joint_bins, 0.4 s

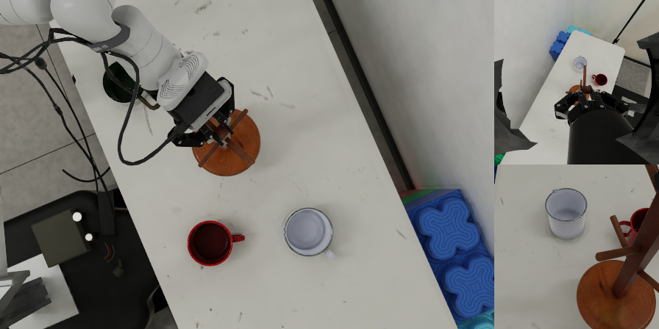R joints 82 71 117 -56 -187 89 154, 509 65 423, 35 -41 -84, -75 -66 1, 22. Camera 545 -37 1493, 0 4 -100, 100 -10 0

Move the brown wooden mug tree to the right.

132 143 132 125 134 121 145 0
